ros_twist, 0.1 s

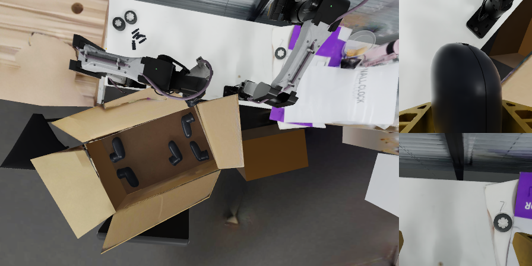R 274 -355 288, 45 1 -90, 0 -100 -1, 94. L -23 -51 254, 10 -44 -89, -71 -66 25, 50. Camera -115 -35 942, -13 -7 -99, 11 -99 6

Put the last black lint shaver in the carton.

right_twist: {linear: {x: 0.000, y: 0.000, z: 0.000}, angular: {x: 0.00, y: 0.00, z: 0.00}}
right_gripper: {position: 0.094}
left_twist: {linear: {x: -0.131, y: 0.045, z: -0.011}, angular: {x: 0.11, y: 0.07, z: -0.47}}
left_gripper: {position: 0.010}
